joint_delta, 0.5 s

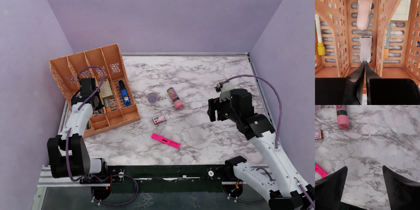R joints 19 51 53 -42 0 0, 245 -220 202, 72 24 -65, 32 -95 0, 67. L joints 3 79 53 -30 -10 -13, 323 351 94, 54 22 -82, 35 -94 -2, 0. Camera -146 58 961, 48 -2 -88, -2 -100 2

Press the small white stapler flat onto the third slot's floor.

R500500500500500500499 L498507454561504499500
